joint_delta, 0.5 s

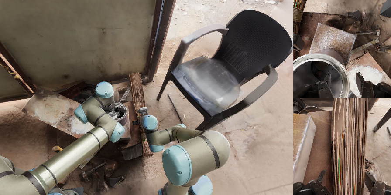R joints 104 -74 139 -177 -93 189, 432 -115 21, 39 3 -92, 8 -100 0, 74. L joints 43 -87 111 -115 -90 -64, 427 82 171, 0 0 -100, -31 95 0, 50. Camera 4 19 1188, 45 -14 -88, -13 -99 9

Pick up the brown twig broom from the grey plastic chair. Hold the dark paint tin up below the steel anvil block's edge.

R500452490558501501501 L500488474538500497501
